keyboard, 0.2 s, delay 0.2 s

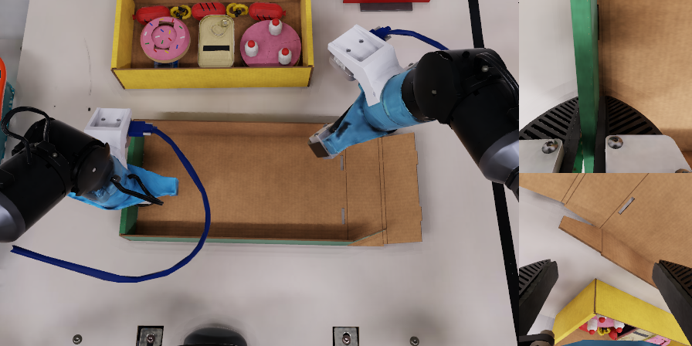R 126 602 249, -22 94 25, -79 -2 -61, 95. L -196 665 146, 0 100 5, 100 1 -2, 10. Camera 834, -1 96 27, 100 1 0

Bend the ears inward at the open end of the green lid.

R> f2 L> x10
